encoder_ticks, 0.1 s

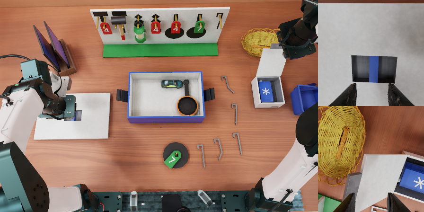R joints -11 118 111 -69 6 65, 440 -353 170, 21 -14 -97, -95 -24 -17, 35. L joints 15 92 55 -45 0 15, 286 332 69, 14 4 -99, 2 -100 -4, 33. Camera 56 26 795, 32 1 -95, -1 -100 -1
1926,3391,3312,1259,2116,2788,35,2222,3098,2676,1541,2044,2224,33

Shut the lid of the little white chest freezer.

1903,3418,3369,1241,2017,2914,34,2222,3098,2676,1541,2044,2224,32
